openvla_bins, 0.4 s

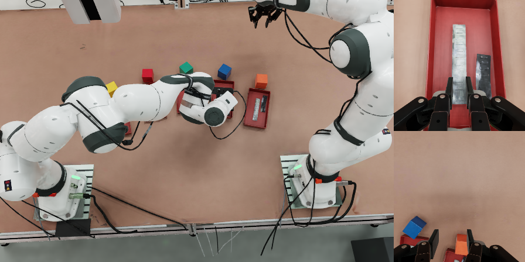R 278 -460 1253, 0 40 92, 100 -4 2, 45. L 107 -120 1350, 14 -20 97, 99 6 -13, 19. Camera 1214, 0 -40 -92

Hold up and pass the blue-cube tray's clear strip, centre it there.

128 128 127 128 128 128 131 128 128 128 128 128 128 0
